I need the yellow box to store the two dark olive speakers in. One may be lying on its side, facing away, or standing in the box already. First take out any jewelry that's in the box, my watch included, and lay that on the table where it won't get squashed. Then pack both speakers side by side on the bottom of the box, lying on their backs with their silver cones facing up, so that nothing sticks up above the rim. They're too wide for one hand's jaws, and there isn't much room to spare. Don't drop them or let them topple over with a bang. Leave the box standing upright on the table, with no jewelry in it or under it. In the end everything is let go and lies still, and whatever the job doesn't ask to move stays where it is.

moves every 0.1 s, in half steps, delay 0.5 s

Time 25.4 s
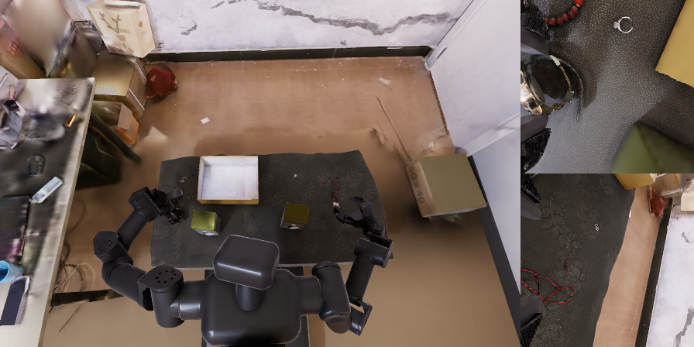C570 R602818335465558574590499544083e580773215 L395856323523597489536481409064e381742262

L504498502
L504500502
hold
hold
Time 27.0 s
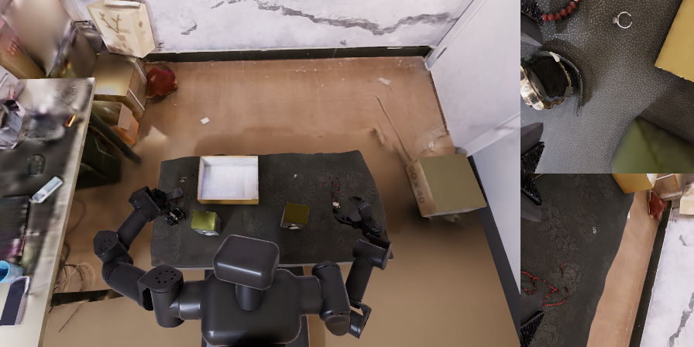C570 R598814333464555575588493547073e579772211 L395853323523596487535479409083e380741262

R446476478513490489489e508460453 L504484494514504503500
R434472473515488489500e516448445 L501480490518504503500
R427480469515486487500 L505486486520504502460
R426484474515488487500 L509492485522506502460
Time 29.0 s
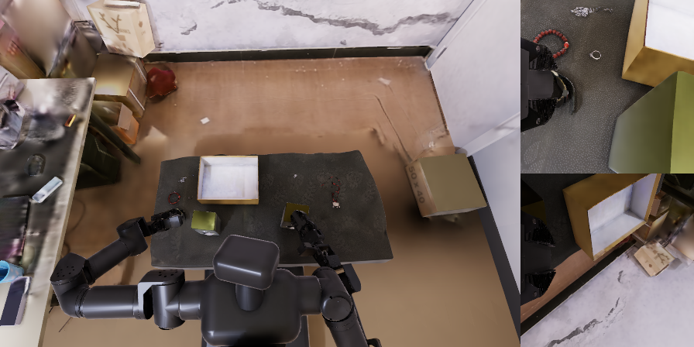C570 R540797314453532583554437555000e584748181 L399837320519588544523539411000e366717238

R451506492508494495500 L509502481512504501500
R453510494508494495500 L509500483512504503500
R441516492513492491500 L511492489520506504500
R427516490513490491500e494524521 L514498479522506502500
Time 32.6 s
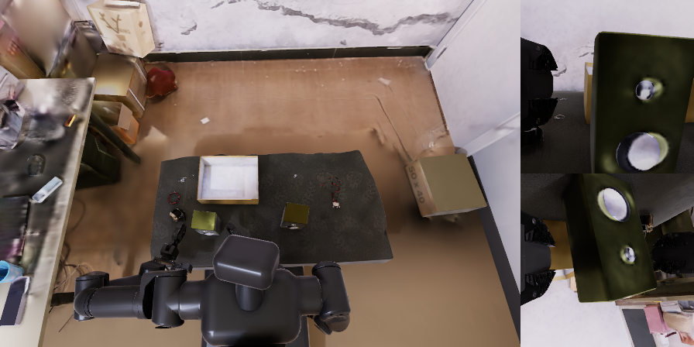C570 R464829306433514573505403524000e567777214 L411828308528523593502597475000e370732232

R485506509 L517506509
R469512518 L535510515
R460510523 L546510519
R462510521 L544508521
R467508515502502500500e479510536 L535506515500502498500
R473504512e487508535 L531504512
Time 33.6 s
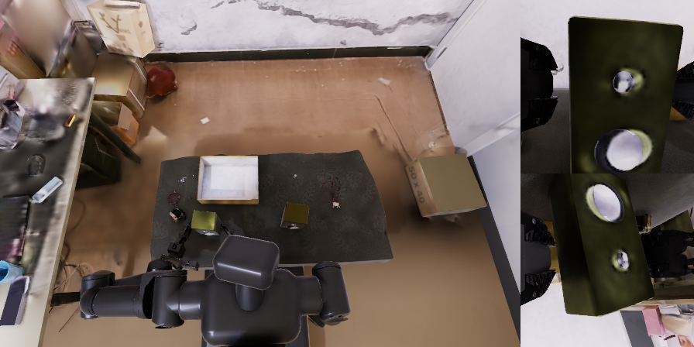C570 R457832311434514573506403524000e560779220 L420831311528524593502597475000e372737233

R487494493e510502519 L510500499
R485492493500496502500e512502523 L512500499
R483490491502494502500 L514498497500502496500
R483490491 L518498497
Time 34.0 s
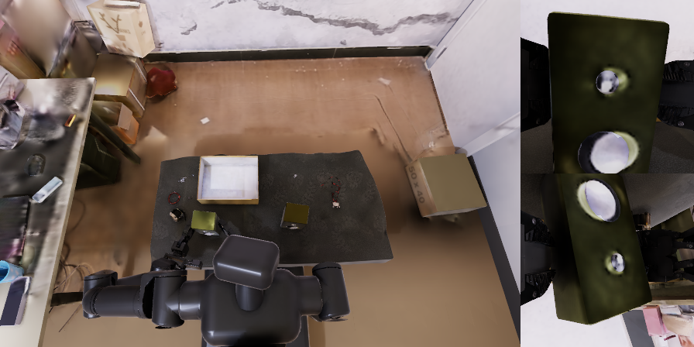C570 R454832311433514573506403524000e559780224 L423831312529523593502597475000e372739233

R481488489 L520498496500504494500
R479488488500496504500e503502514 L524496496500504494500
R477486488500494504500e505502518 L526496496500504494500
R473484486500492504500 L530496494500504494500
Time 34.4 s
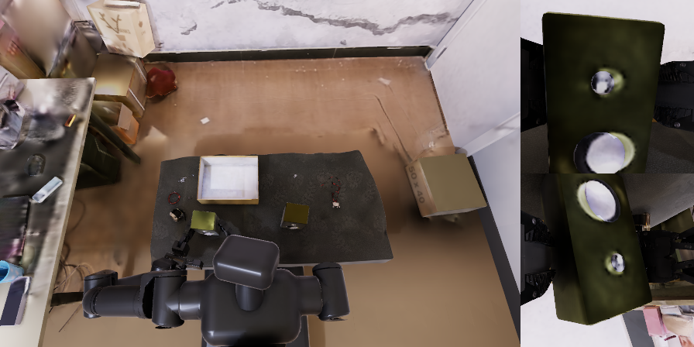C570 R454832311433514573506403524000e560781226 L423831312529523593502597475000e372739233

R473484484500494504500 L532494494500504494500
R471482482500494504500 L536494493499506492500
R471482482500494506500 L536494493499506492500
R471482482500494506500e499502508 L536494493499506492500
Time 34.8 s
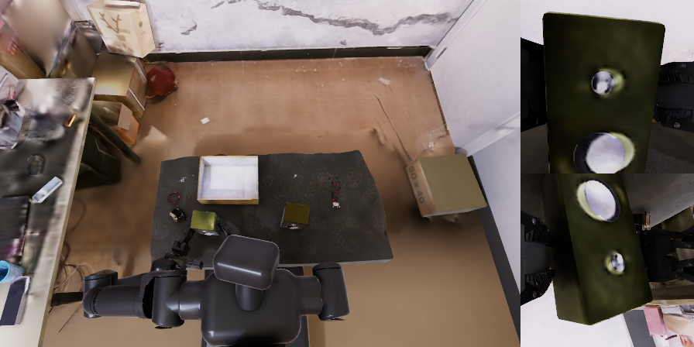C570 R454832311433514573506403523000e561781228 L423831312529523593502597475000e372739233

R471482482500494506500e499502508 L536494493499506492500
R471482482500492504500 L534494493499506492500
R471482482500494504500 L536494493499506492500
R471482482500494506500 L536494493499506492500
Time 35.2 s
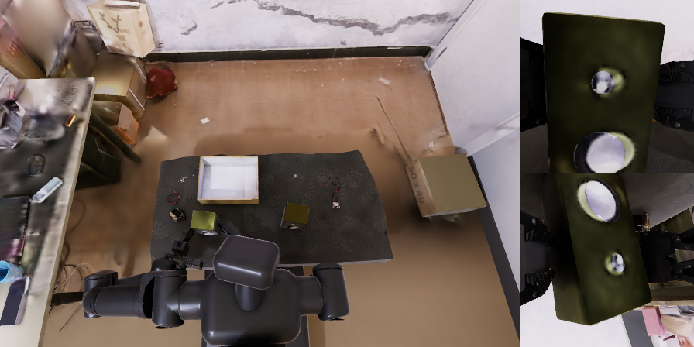C570 R453832311433514573506403523000e562781229 L423831312529523593502597475000e372739233

R471482482500494506500 L535494491499504492500
R471482482498494506500 L535494491499504492500
R471482482498494504500 L534494493499504492500
R471482482500494504500 L534494493499506492500
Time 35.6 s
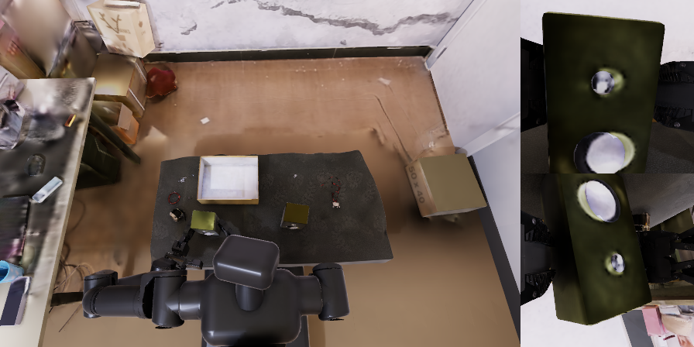C570 R453832311433514573506403523000e562781230 L423831312529523593502597475000e372739233

R473482482500494506500 L536494493499506492500
R473482482500494506500 L535494491499506492500
R473482482500494506500 L535494491499504492500
R471482482500494506500 L536494493499504492500
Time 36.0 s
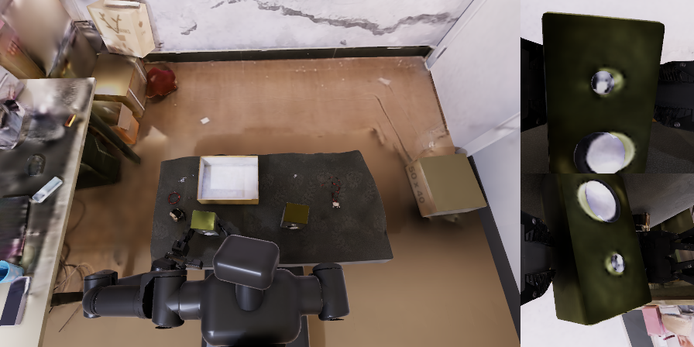C570 R453832311433514573506403523000e562781230 L423831312529523593502597475000e372739233

R473482484500494506500 L536494493499504492500
R473482484500494506500 L536494493501506492500
R471480484500494506500 L536494493501506492500
R471480484500494506500 L538492493499504492500
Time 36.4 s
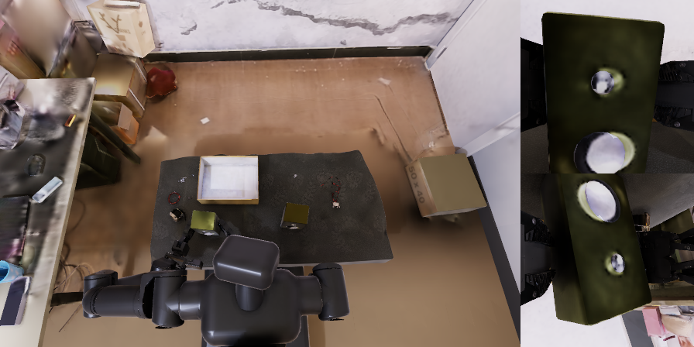C570 R453832311433514573506403523000e562781230 L423831312529523593502597475000e372739233

R471478484498494506500 L540490493499504490500
R469474484498494506500e501500514 L540486493499504490500
R471468484496494506500e507500513 L544482493495506490500
R471464484494494506500 L546478494493506490500
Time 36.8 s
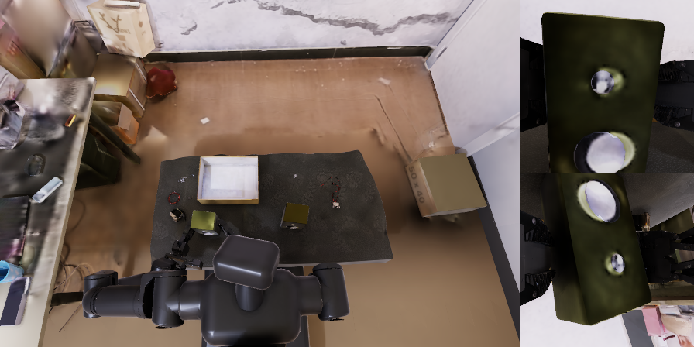C570 R453832311433514573506403523000e562781230 L423831312529523593501597476000e372739233

R473458482491494509500 L550472496491506491500
R473454482487494509500 L552468498489506491500
R477452486483496509500 L558464500483508489500
R479450486481498512500 L560464499479508490500
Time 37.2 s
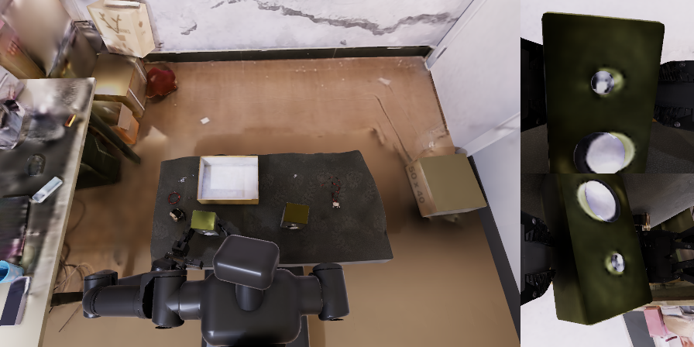C570 R454832311433516573505403525000e563781231 L424831312529525592501596474000e372738233

R481450485477498512500 L564466501477508488500
R485456485473496510500e520496500 L568468499475508488500
R485456485473496508500e518496505 L570470499475508488500
R485458485473496508500 L570472499473506488500
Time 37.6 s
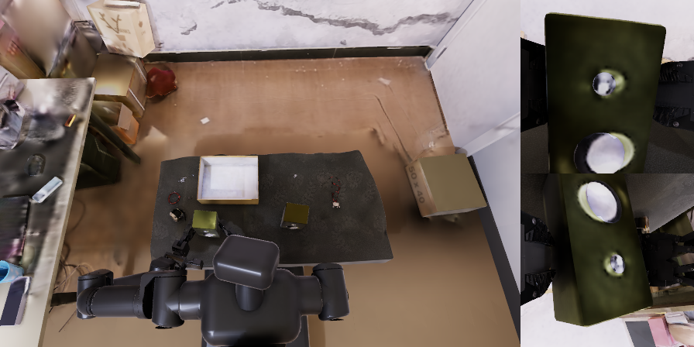C570 R455831311434524571505407536000e567780230 L425829311529535589500593463000e370732233

R481460483471496510500 L568478499471506486500
R487466489471496508500 L574476498473508484500
R487470489471496508500 L576478498473510484500
R489474489470498506500 L578480498471508484500
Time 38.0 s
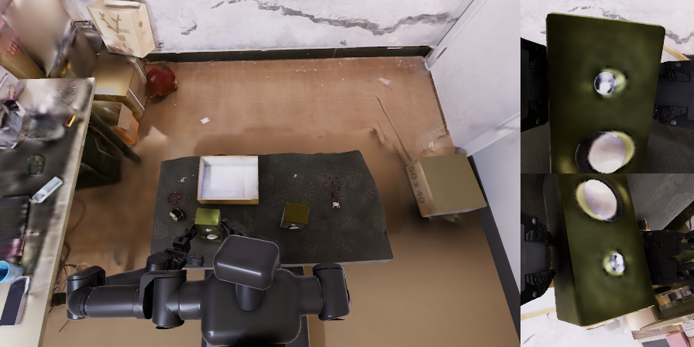C570 R459830310436539566506416554000e571779229 L429827310530552580500584445000e367725234

R489476489472498506500 L578482498473508484500
R485478489470496506500 L576484498473508484500
R485478491470496506500 L574490496471508486500
R486476497472496506500 L574490496471506486500
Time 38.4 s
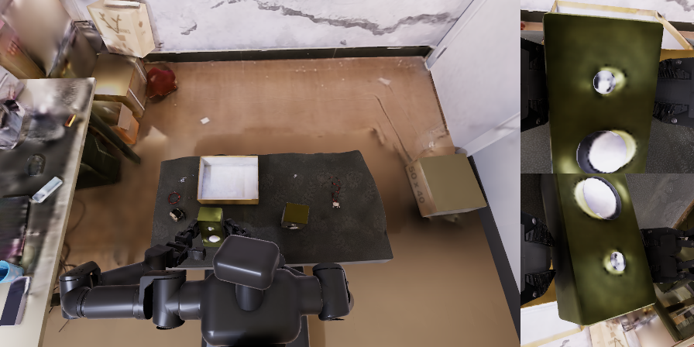C570 R462831309437553556506431573000e573779230 L432829309531569565500568427000e366721236

R484480497472496506500 L574494494471506484500
R484482495472496506500 L572498492471506484500
R479482494472496506500 L568502493471506484500
R481486493470494506500e487502543 L568502493471506484500
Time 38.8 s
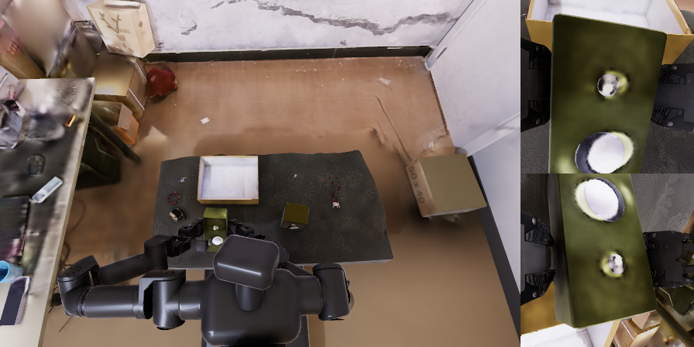C570 R466833307439566544505448585000e573779231 L436831308533580550501552415000e367721238

R479490494470494506500e488502549 L566504493471504486500
R481494493472494504500 L568504495471504484500
R483500491470494504500 L568506493469504484500e530558528
R479498492470494506500 L562508495471504486500e532558528
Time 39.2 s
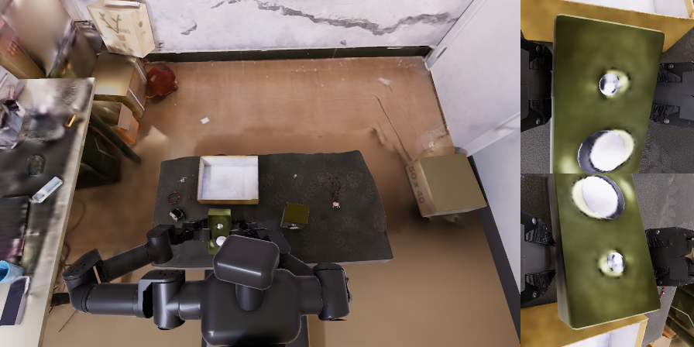C570 R471837306441577526505471596000e572779237 L441834307535589528502529404000e369728242

R479500494472494504500 L562510493473504486500
R475500494474494504500 L557514490473504486500
R473498494478494506500 L554512494475504488500
R473500494481494508500e487492541 L552510492479504488500
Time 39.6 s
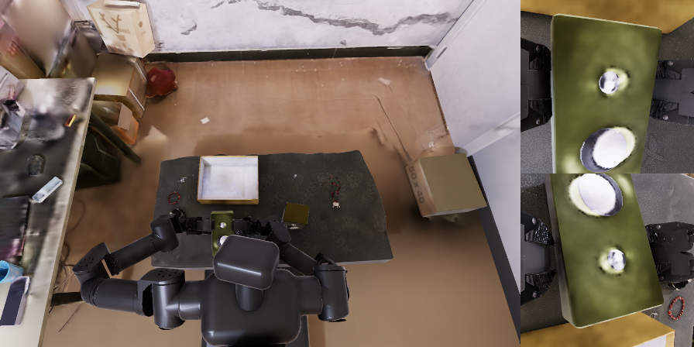C570 R475841305443582508504493600000e570779245 L444839306537593507504506400000e372735247

R473500494483496507500e491492539 L548508494483504487500
R476498496486496505500 L546508492485504489500
R477500494490496505500 L542506495489504491500
R473498494492496507500 L534506495491504493500
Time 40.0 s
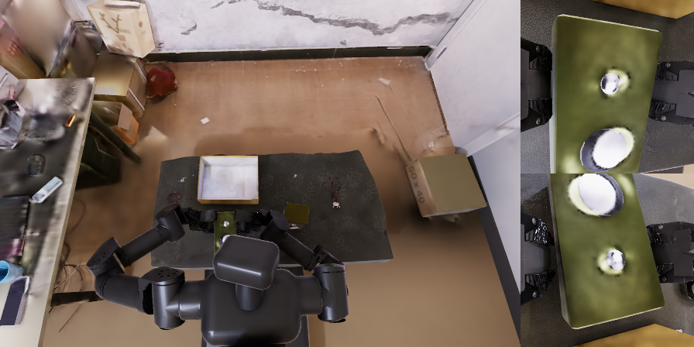C570 R477846305446584491503512599000e568778252 L447844305539592490505488401000e378743252

R476496496496496506500 L526504496493502492500
R480494500 L520502498498502494500
R486494501500498504500e503494514 L514498501500502496500
R492496501500500502500e507494515 L508500501500502498500
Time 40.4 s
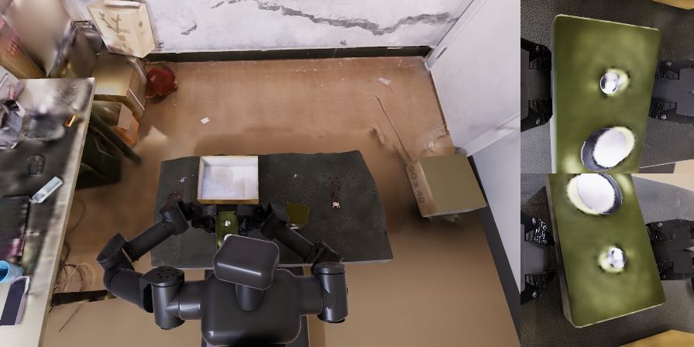C570 R478850305446583483504522598000e567777257 L448848305540590482506478403000e381747256

R498496500 L504500500
R502496500 L500500500
R504498502 L498500500500500500500
R506498502 L492500499
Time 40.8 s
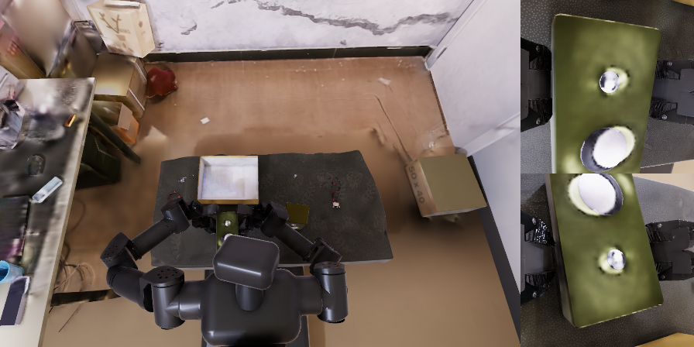C570 R478852305446582481503525597000e566777259 L448850305541589480506475403000e383749257

R510500499 L488500499
R510498499 L488498499
R508498499 L490500499
Re509496507 L494500498
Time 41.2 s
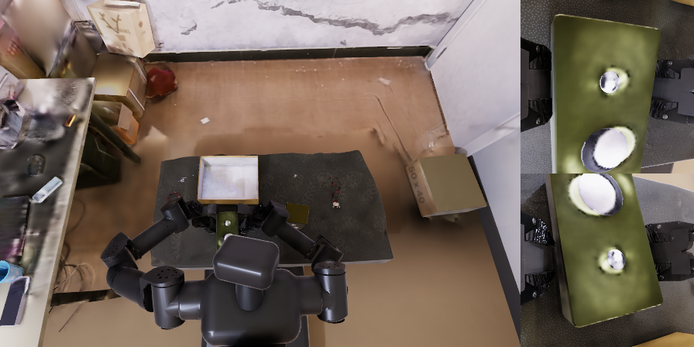C570 R478851305446582481503524597000e568776260 L448850305541589479505475403000e383749257

Re507496508
hold
hold
hold
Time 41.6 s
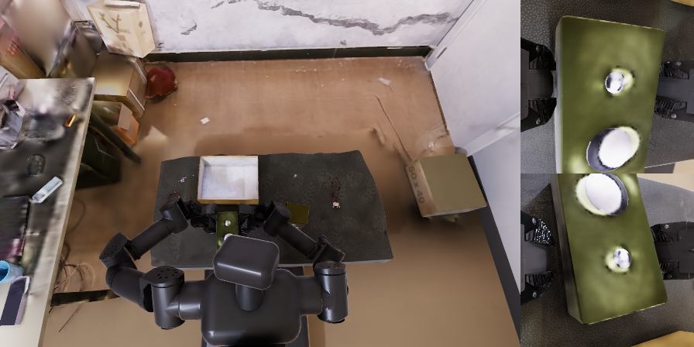C570 R481851305446582481503524597000e569776260 L446850305541589480505476403000e382748257

hold
hold
R498498500516500501500 L498498500512500503500
R498496502530500504500 L498496500524500504500
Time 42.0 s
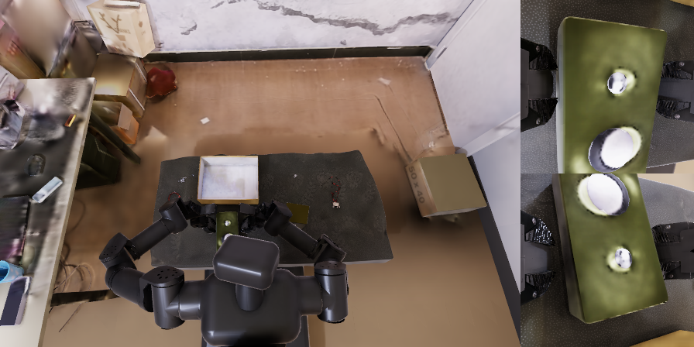C570 R481851305445582481502524597000e571776259 L446850305541589479505475403000e382747256

R497494490533498506500 L502494494526500504500
R497494492535496505500 L501496492526500504500
R496494494535496505500 L502494494528500504500
R497494490535496507500 L499494492528498504500
R497494490535496507500 L499496492526498504500
R499496490535496505500 L501496490527500506500
R497496490535496505500 L501496490527500506500
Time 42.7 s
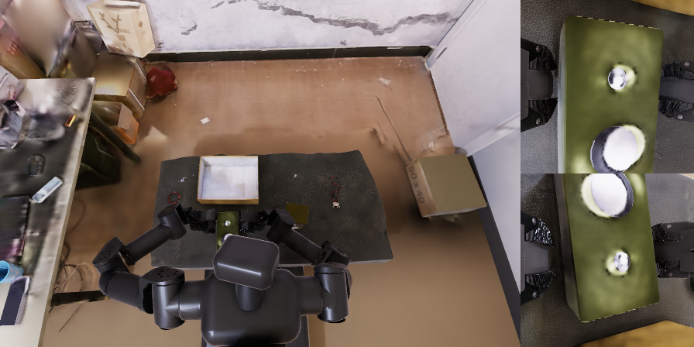C570 R481850307444583501502500600000e576776252 L446849306538592497506494400000e378744251

R497496490533494506500 L503496486526498504500
R497498488531494506500 L503498488524498504500
R497498492529496506500 L505498486520498504500
R495504488520496502500 L509498489516500503500
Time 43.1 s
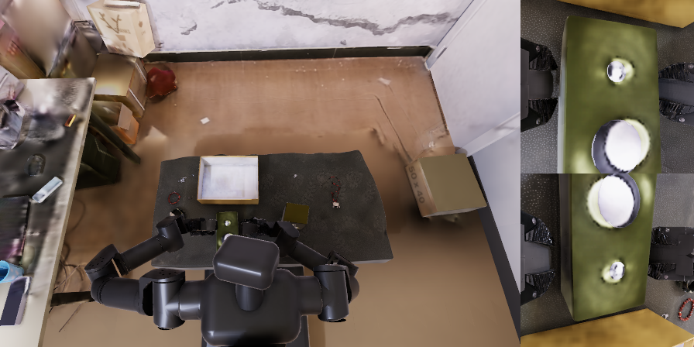C570 R481849308440578519501477597000e582775245 L445848306535592515508513401000e375741246

R491504491514496501500 L511498491510500501500
R489500493508498501500 L514498495
R489502493 L518498497
R489500493 L518498497502502498500
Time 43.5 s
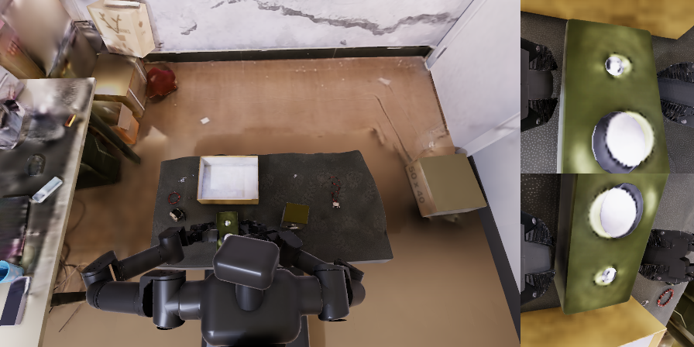C570 R480847308436568536500453589000e587774239 L445847305532589533509532406000e373740241

R489498493498498502500 L516498497
R491496493 L514496497502502496500
R489496493 L516496497
R487494493 L520494496
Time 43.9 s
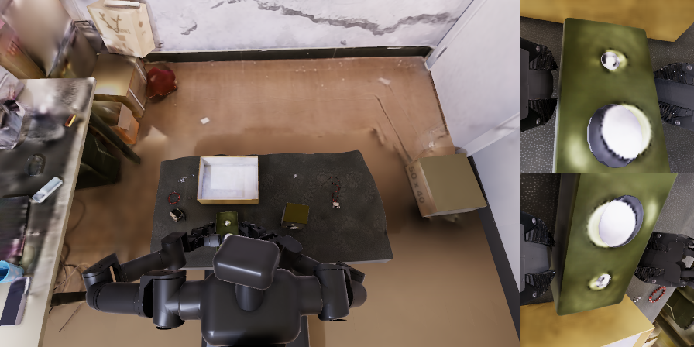C570 R478847306435564541499445584000e587774238 L447847304530587539509538408000e373740240

R485492491500498504500 L524494496500502496500
R481490489 L526494496500502494500
R479490488498496506500 L530492496499504492500
R477488488498496506500 L534490495499504492500
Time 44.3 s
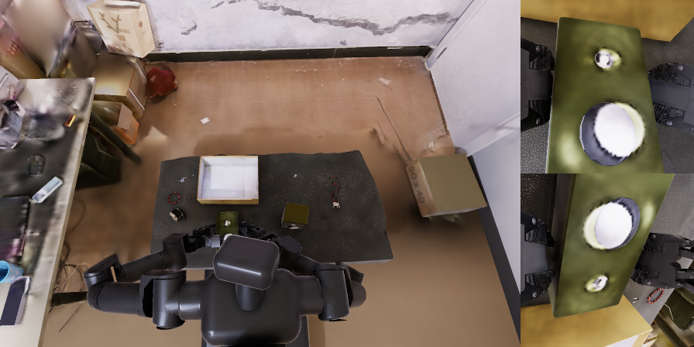C570 R478847306435564540499446584000e587774237 L448847304531587539508539408000e374741240

R475486486498496506500 L536490495499504492500e506510494
R473484484498496506500 L540488493499504490500
R469484482498496506500 L544488493501504490500
R469484484499496508500 L542488495501504490500
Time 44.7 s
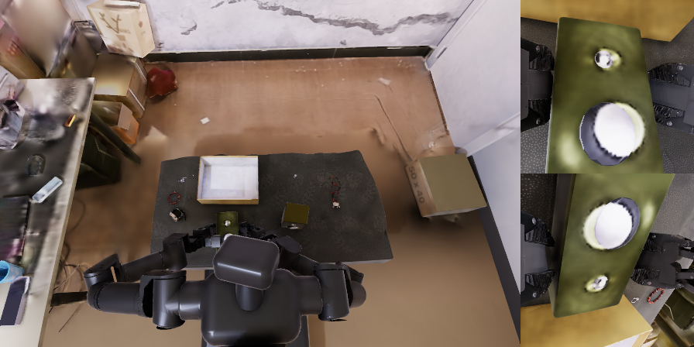C570 R478847306435564540499446584000e587774237 L448847304530587539508539408000e374741240

R471484484499496508500 L542488495501504490500
R471484482499496508500 L542488493499504490500
R471482482498496506500 L542488493499504490500
R471482482498494506500 L542488495499504490500
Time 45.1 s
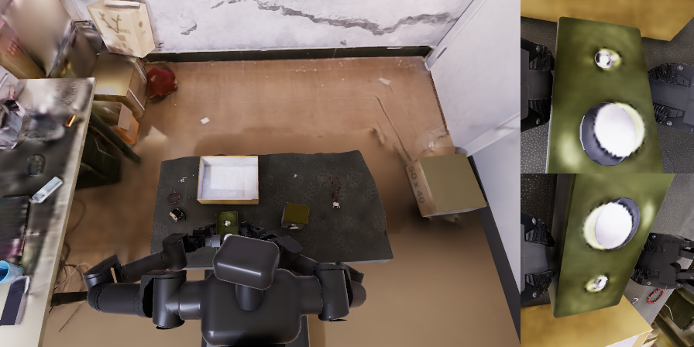C570 R478847306435564540499446584000e587774237 L448847304531587539508538408000e374741239

R469482484501494508500 L542488495501504490500
R469482484501496508500 L542488495501504490500
R471484484499496508500 L542488495501504490500
R471482484498496506500 L542488495499504490500
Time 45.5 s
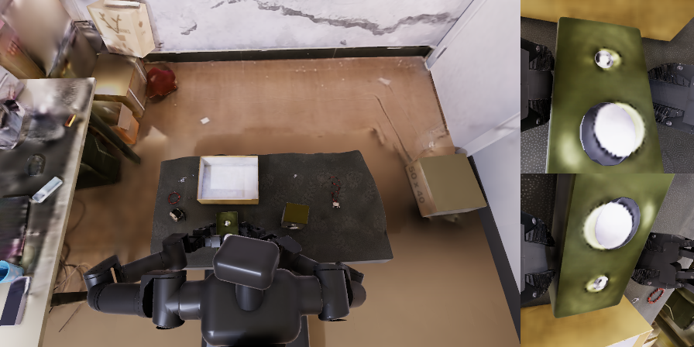C570 R478847306435564540499446584000e587774237 L448847304531587539508538408000e374741239

R471482484498496506500 L542488495499504490500
R469480484499496508500 L542484495501504490500
R467478485501496508500 L542482495501504490500
R467470483501496508500 L544476495501504490500
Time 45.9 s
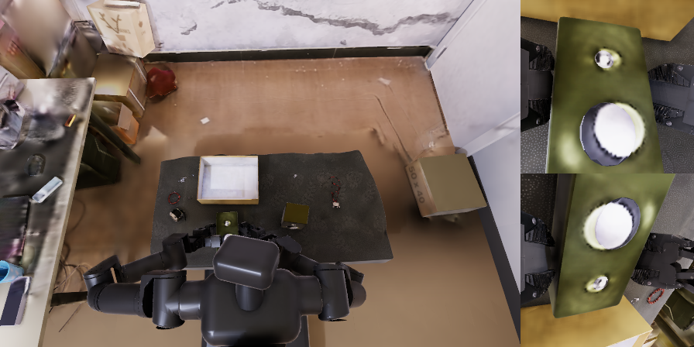C570 R478847306435564540499446584000e587774237 L448847304531587539508538408000e374741239

R465464483501496508500 L544470495501506490500
R463450483501494508500 L544458497501506492500
R463442483501494510500 L544446499503504490500
R463430483501494510500 L544432505505504490500
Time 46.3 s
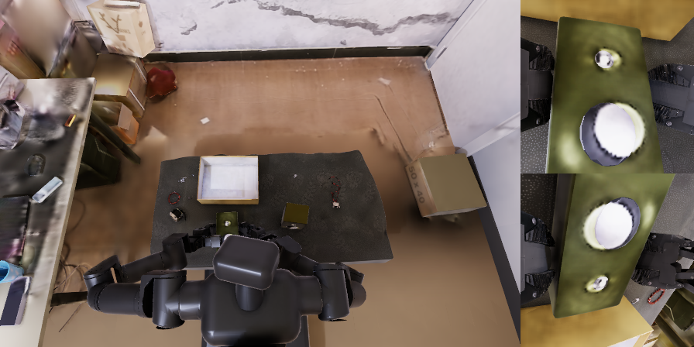C570 R478847306435564540499446584000e587774237 L448847304531587539509538408000e374741239

R461422483499494510500 L544424503505506490500
R461410485501496510500 L544414501503506490500
R461402485501496510500 L544408501503506488500
R461398483501494510500 L540404505505506488500
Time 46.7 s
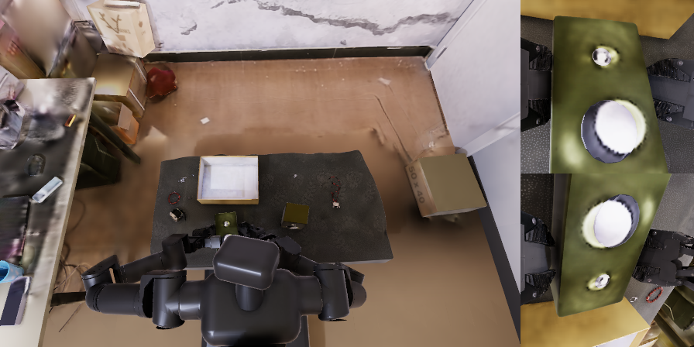C570 R478843306435564541499446584000e587774237 L448843302530588538508537408000e373739239

R459398483501492510500 L539404507505506490500
R459406493501494508500 L537408517505506492500
R460414501501494508500e479512508 L538414523505508490500
R459424511501494510500e473514512 L535426533505508490500
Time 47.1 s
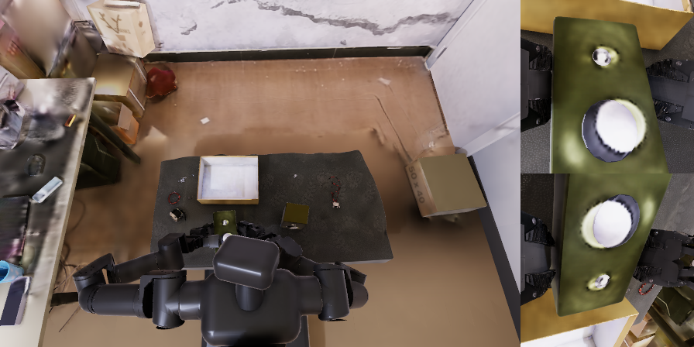C570 R477832306436565541499446584000e589773237 L447831302530588538508537408000e370732239

R460432521501496510500 L535434541505508492500
R463444537503496508500 L540446551505508492500
R461452545503496508500 L537458559505508492500
R460466553500496506500 L537470569503508490500
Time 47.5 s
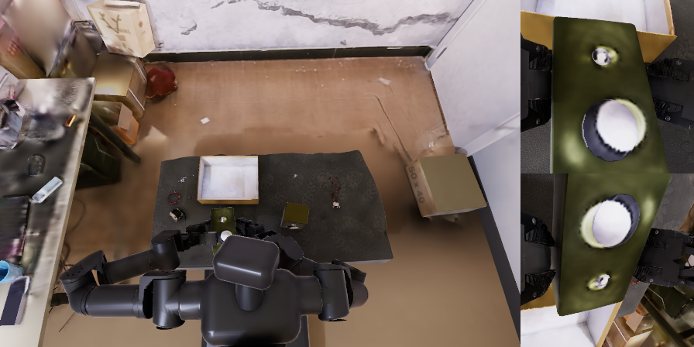C570 R476820307436566540498446584000e588773238 L446819303529588538508537407000e368725239

R458474557500496506500 L536474575505510490500
R464478531500496506500 L542476551507510489500
R464480529500494506500 L542480549505508492500e515542517
R459484539500494506500 L539486559501510492500e522552524
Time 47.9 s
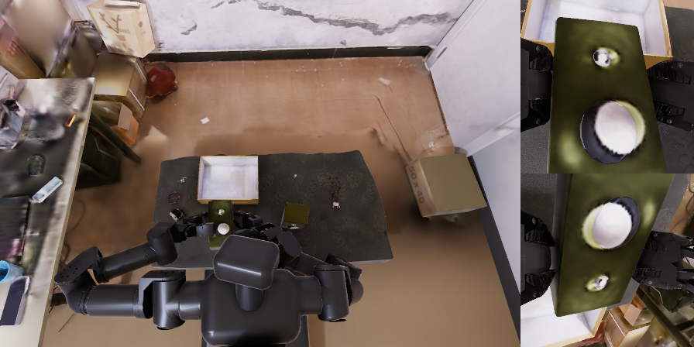C570 R474812316436565541499446584000e583775244 L444811313528588537507537407000e367723242

R461478535502494506500 L540484551505508492500
R458478533502494506500 L540484549505508492500
R457484541500494506500 L539488557501510492500
R458478533501494508500 L540486549503510492500
